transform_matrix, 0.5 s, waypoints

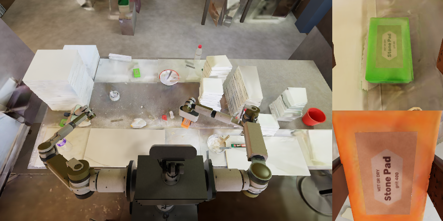R 533 -169 66, -2 -1 -100, -47 -88 2, 57. L 538 776 82, 6 70 -71, 100 -10 -1, 84. Camera -149 40 1368, 52 -3 -85, -1 -100 3
right matrix: 0.884 -0.468 -0.022 0.533 -0.468 -0.884 -0.014 -0.169 -0.013 0.023 -1.000 0.066; gripper: 0.057
left matrix: 0.075 0.995 0.064 0.538 0.705 -0.099 0.702 0.776 0.705 -0.007 -0.709 0.082; gripper: 0.084

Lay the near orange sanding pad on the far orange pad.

right matrix: 0.614 -0.789 0.004 0.600 -0.789 -0.614 0.002 -0.223 0.001 -0.005 -1.000 0.070; gripper: 0.016
left matrix: 0.079 0.994 0.069 0.539 0.708 -0.105 0.699 0.774 0.702 -0.007 -0.712 0.082
